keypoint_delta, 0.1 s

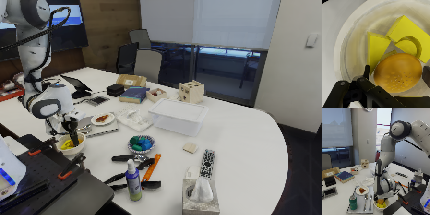R -484 632 770, -1 100 0, -53 -1 85, 80. Camera 659, -1 48 88, 100 3 0

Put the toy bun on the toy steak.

R500498500498499503503499496
